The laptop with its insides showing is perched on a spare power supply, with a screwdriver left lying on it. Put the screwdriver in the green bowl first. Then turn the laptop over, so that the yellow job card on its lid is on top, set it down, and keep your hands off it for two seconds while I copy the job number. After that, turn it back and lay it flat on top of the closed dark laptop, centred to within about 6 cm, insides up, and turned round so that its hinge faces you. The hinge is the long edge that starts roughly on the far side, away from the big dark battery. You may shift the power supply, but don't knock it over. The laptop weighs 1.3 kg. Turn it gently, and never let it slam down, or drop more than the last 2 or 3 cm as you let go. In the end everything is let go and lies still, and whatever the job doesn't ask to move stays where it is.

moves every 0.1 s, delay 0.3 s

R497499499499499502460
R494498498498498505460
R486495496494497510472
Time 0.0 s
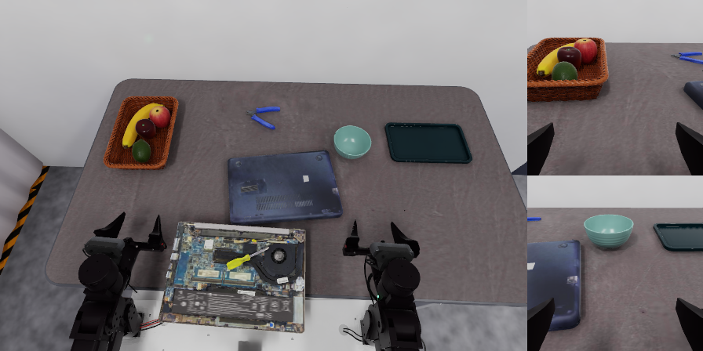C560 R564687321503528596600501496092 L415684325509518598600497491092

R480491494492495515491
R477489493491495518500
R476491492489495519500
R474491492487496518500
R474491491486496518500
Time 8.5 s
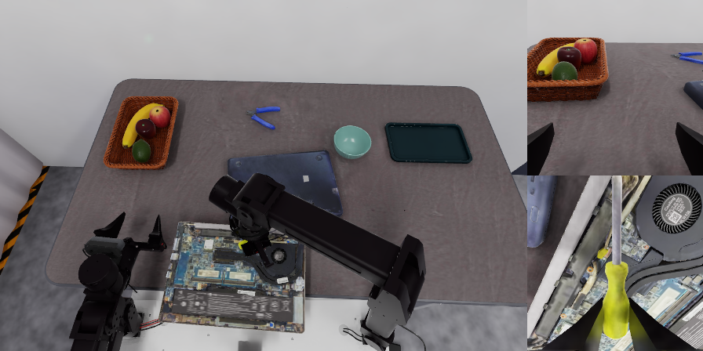C560 R486679307484599496545504411018 L415684325509518598600497491092

R525498532509487500490
R524498533509487499490
R524498533509488499490
R525499533509488498490
R525499533510487497490
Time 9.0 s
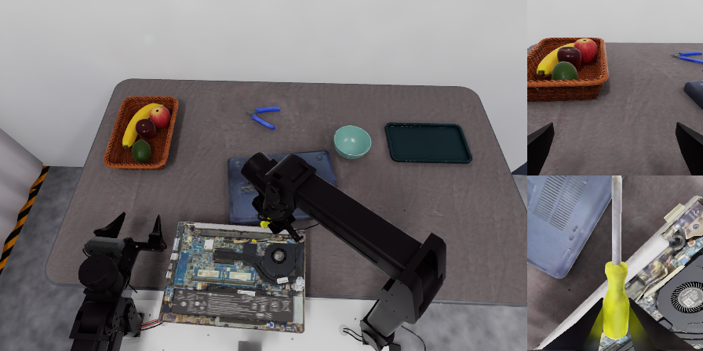C560 R499679322484599504562513423018 L415684325509518598600497491092

R525499534510487497490
R525499534509487496490
R525500534509487496490
R524500534509487496490
R524500535509486495490
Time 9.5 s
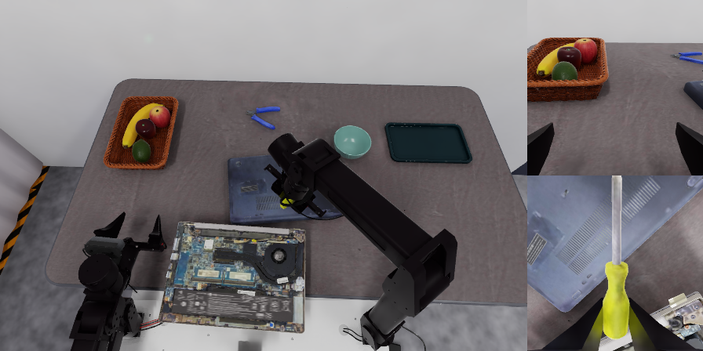C560 R511679336486598512576518437018 L415684325509518598600497491092

R524500535509486494490
R522500533509487494490
R522500533508487494490
R523501535508486493490
R521500532508487494490
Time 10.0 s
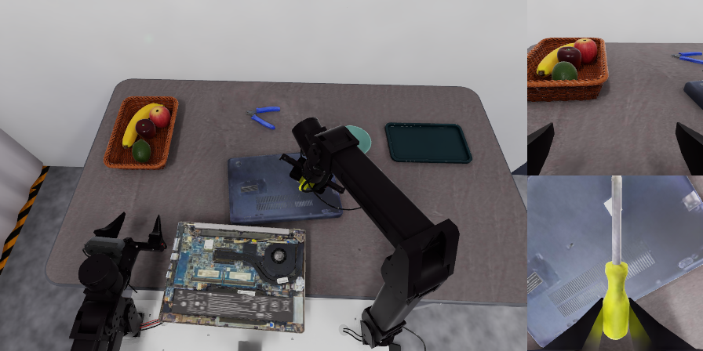C560 R522681348490598517587517453018 L415684325509518598600497491092

R522500532507487493490
R523500534507486493490
R520500531507487493490
R521500531507487493490
R522499534507486492490
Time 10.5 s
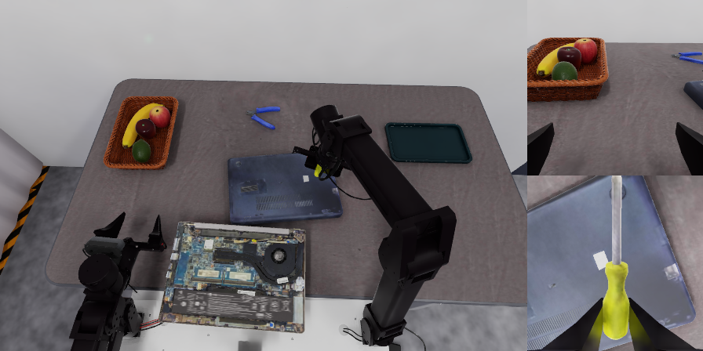C560 R534684362495597523596511475018 L415684325509518598600497491092

R518500529506488493490
R520500529504495495490
R522500532503500497490
R523501533503503498490
R526503531502505499490
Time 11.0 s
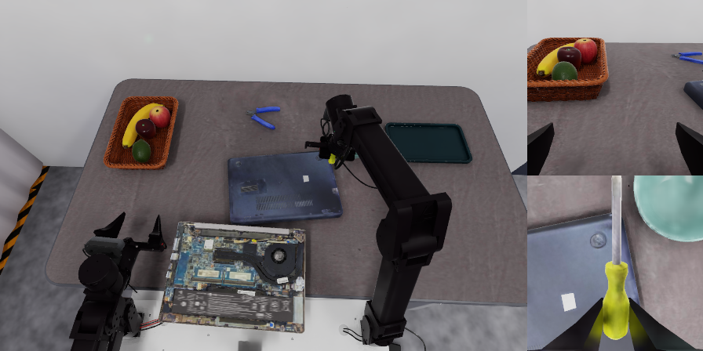C560 R544685373501596527600502492018 L415684325509518598600497491092

R525504532502506499490
R524506532502506500490
R521515528501505500490
R519522524501504500490
R516523521501503500490
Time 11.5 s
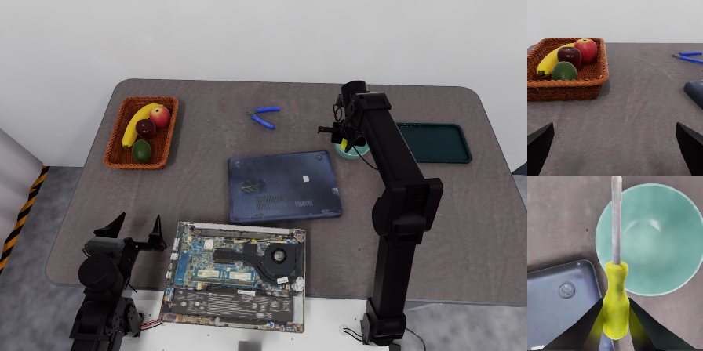C560 R555688388504596529599500484018 L415684325509518598600497491092

R510513517502502500490
R504511513503501500490
R503513510503501500490
R502516509503501500490
R502515507
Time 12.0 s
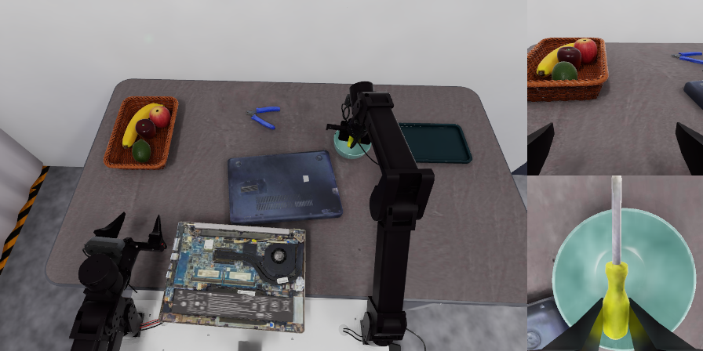C560 R562698394506596527598500479018 L415684325509518598600497491092

R503510508503501500490
R503507508503501500490
R502507507
R502507506
R502507507
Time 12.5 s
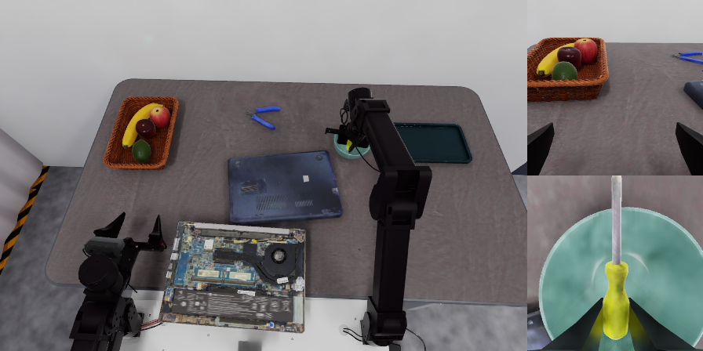C560 R562704395506596527598500479018 L415684325509518598600497491092

R503507507
R503505506
R502502505
R501500505
R501500505
